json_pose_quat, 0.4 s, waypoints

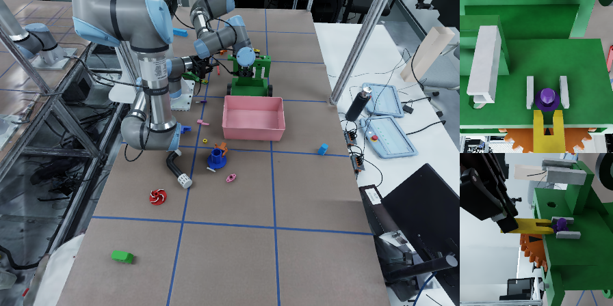R 292 28 250, 79 59 -17, -12 -12 -98, 65. L 443 19 289, 2 87 -49, -100 2 0, 27. Camera 420 -1132 1012, -3 57 -82, 100 5 0
{"right": {"position": [0.292, 0.028, 0.250], "rotation": [0.572, -0.689, 0.333, -0.296], "gripper": 0.065}, "left": {"position": [0.443, 0.019, 0.289], "rotation": [0.362, -0.603, 0.617, 0.353], "gripper": 0.027}}

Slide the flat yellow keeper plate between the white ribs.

{"right": {"rotation": [0.572, -0.688, 0.334, -0.296]}, "left": {"position": [0.443, 0.018, 0.282], "gripper": 0.001}}
